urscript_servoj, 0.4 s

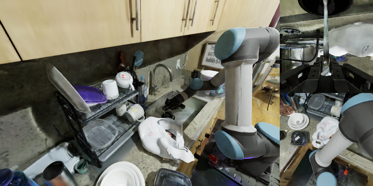R joints -225 -63 117 -85 -29 28, 511 -17 262, 33 91 -25, -94 34 1, 13. Camera 207 602 800, 57 -64 -51, -75 -66 -3
servoj([-3.9268, -1.1025, 2.0404, -1.4787, -0.5043, 0.4900])
rq_move(216)

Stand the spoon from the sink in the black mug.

servoj([-3.9329, -0.9674, 2.0545, -1.6219, -0.5088, 0.4847])
rq_move(255)
